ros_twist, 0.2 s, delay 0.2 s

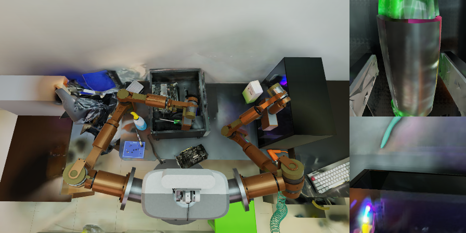R 343 -453 251, -3 1 -100, 100 1 -3, 84. L 344 -17 201, -9 9 -99, -99 9 9, 39. Camera -2 42 1373, 31 0 -95, 1 -100 0

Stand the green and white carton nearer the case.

right_twist: {linear: {x: 0.000, y: 0.000, z: 0.000}, angular: {x: 0.00, y: 0.00, z: 0.00}}
right_gripper: {position: 0.084}
left_twist: {linear: {x: -0.005, y: -0.004, z: 0.041}, angular: {x: 0.00, y: 0.00, z: 0.00}}
left_gripper: {position: 0.041}
